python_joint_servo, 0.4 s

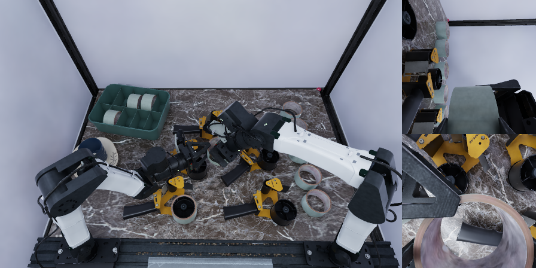R joints 54 106 95 -49 -1 0, 286 -32 183, 29 40 -87, 79 -61 -2, 87. L joints -51 107 39 66 12 -90, 294 14 170, 50 -87 -2, 2 -2 100, 48. Camera -121 12 860, 57 3 -82, 2 -100 -2
right.servo_j([0.944, 1.848, 1.657, -0.864, -0.015, -0.003])
right.gripper.move(0.087)
left.servo_j([-0.884, 1.864, 0.684, 1.145, 0.204, -1.563])
left.gripper.move(0.048)

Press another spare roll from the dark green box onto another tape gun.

right.servo_j([0.946, 1.848, 1.661, -0.868, -0.010, 0.007])
right.gripper.move(0.068)
left.servo_j([-0.880, 1.847, 0.659, 1.153, 0.208, -1.563])
left.gripper.move(0.068)
